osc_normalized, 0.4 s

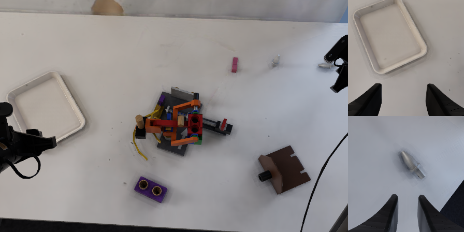R 546 -461 91, 51 -3 -86, 66 -63 41, 20. L 227 330 242, 56 11 -82, 17 -99 -1, 47. Camera -1 -14 873, 43 4 -90, 6 -100 -2

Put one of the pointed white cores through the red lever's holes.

[0.081, -0.051, -0.073, -0.253, -0.002, 0.282, 0.60, 0.000, 0.000, 0.000, 0.003, -0.001, -0.005, 0.07]
